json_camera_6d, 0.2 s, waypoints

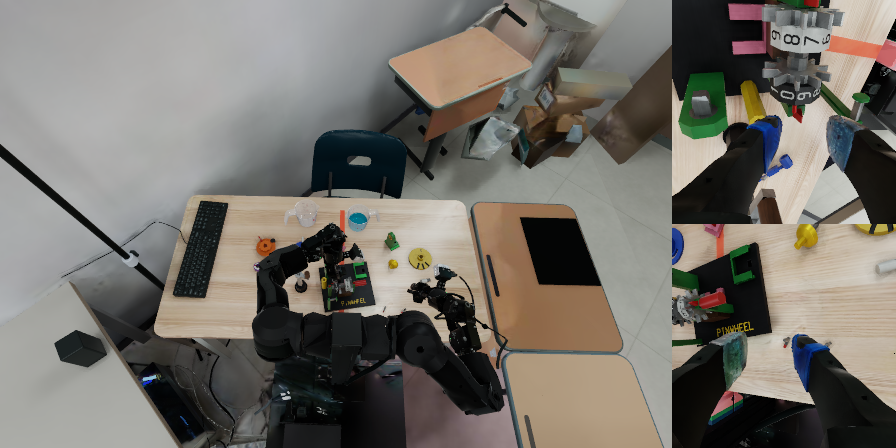R 257 202 1111, -33 -13 93, 90 24 35, 28. L -3 183 1195, 3 74 68, 20 66 -73, 29. Camera 1268, 2 -50 -87
{"right": {"position": [0.257, 0.202, 1.111], "rotation": [0.273, -0.961, -0.038, 0.903, 0.243, 0.353], "gripper": 0.028}, "left": {"position": [-0.003, 0.183, 1.195], "rotation": [0.980, -0.157, 0.122, 0.196, 0.658, -0.727], "gripper": 0.029}}

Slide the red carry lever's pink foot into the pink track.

{"right": {"position": [0.257, 0.202, 1.111], "rotation": [0.273, -0.961, -0.037, 0.903, 0.243, 0.353], "gripper": 0.029}, "left": {"position": [-0.002, 0.155, 1.197], "rotation": [0.953, -0.276, 0.127, 0.290, 0.698, -0.655], "gripper": 0.027}}
